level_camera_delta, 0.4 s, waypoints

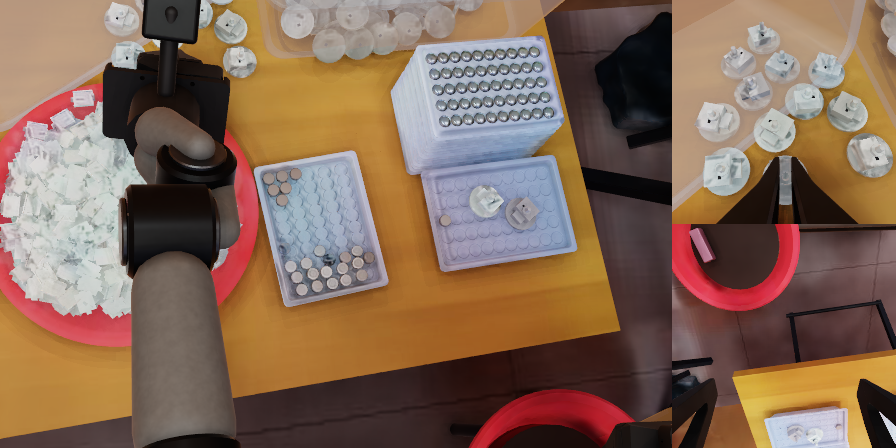R 359 550 -40, -4 100 0, -100 -4 -3, 90. L -13 684 314, 3 61 79, 100 0 -4, 7. Camera 710, 20 95 23, 98 -20 0

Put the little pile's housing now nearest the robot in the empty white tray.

R500500500500500500499 L500462494501500500493
